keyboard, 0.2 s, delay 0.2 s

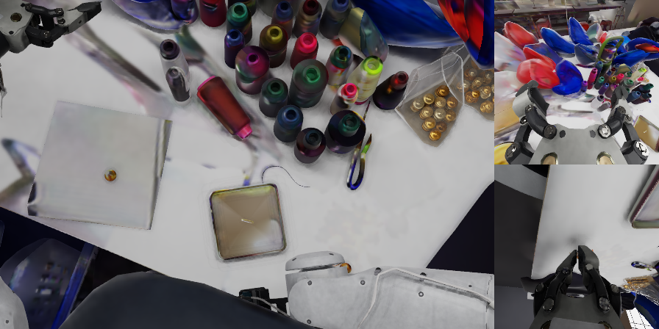R 121 995 -25, 13 99 1, -15 1 99, 2. L -231 704 364, 58 25 77, 81 -3 -59, 120. Camera 1025, 0 98 18, 100 0 0

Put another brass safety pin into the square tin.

R> x2
